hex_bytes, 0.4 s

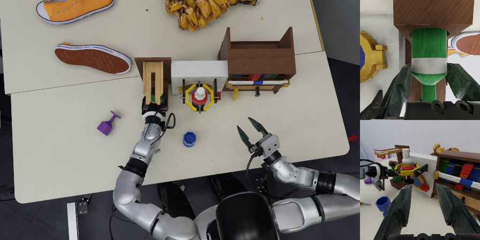R 192 901 167, -59 9 80, 81 0 59, 38. L -80 1013 290, 3 44 90, -100 2 2, 49. Camera 1106, 0 98 20, 100 0 0

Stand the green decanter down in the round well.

80080080080080080085A88E8018468027FD8039AD
